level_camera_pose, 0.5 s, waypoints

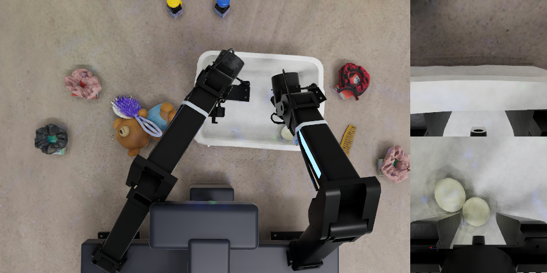R 282 821 89, 37 93 4, -49 16 86, 60. L 43 820 147, 7 99 7, 6 -7 100, 61. Camera 853, 1 100 2, 100 -2 0
R570705272537593504451516586060 L511705287507599507506493600061

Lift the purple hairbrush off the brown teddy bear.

R569700273537593504451515586062 L511700286508599507505492600064
